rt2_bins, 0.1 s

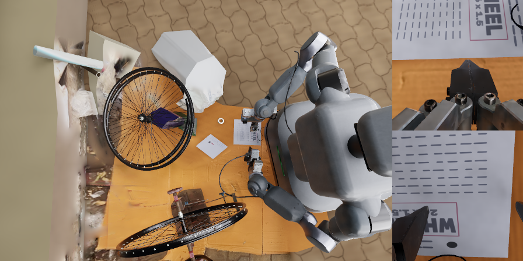R 104 -240 25, 2 7 -100, -23 -97 -7, 76. L 140 -108 23, -17 -70 -70, -97 24 0, 0. Camera 484 -5 1532, -3 -17 -98, -98 19 0

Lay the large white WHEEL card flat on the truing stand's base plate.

0 126 128 127 128 128 127 64 127 127 127 128 128 128 255
